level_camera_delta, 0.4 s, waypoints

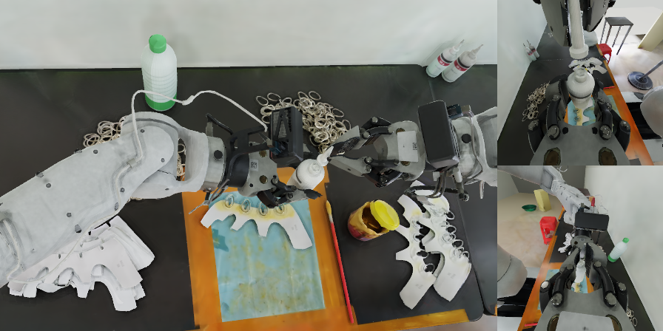R 192 526 215, -99 9 -7, -7 -7 99, 10. L 190 622 213, 97 23 0, 1 0 -100, 42. Camera 885, 14 93 34, 99 -15 0

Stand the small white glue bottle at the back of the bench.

R497509498508500494490 L500500500500500500480
